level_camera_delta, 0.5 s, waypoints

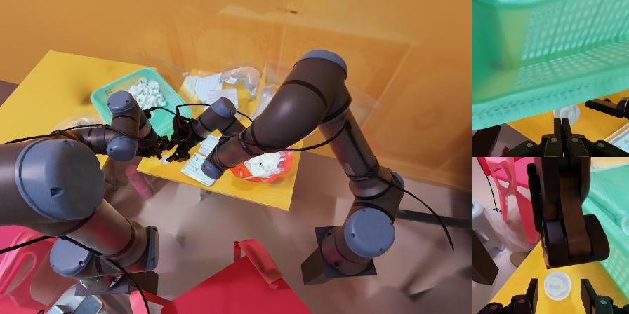R -265 919 569, -75 64 -18, -23 0 97, 49. L -299 909 555, 11 99 5, 91 -12 40, 4. Camera 964, -1 86 52, 100 1 0

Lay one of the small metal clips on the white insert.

R502497501500500500501 L481489493500500498498
